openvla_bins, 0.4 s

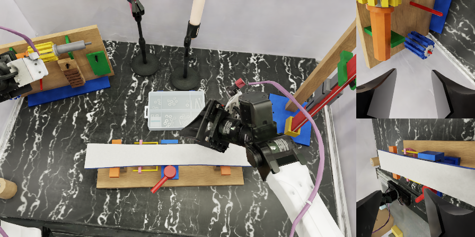R 37 41 695, -68 -18 71, 62 36 69, 60. L -462 -103 725, -2 -25 97, 34 91 24, 49. Camera 893, 1 -41 -91

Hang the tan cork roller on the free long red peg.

165 147 118 130 162 115 168 115 172 131 101 125 103 223
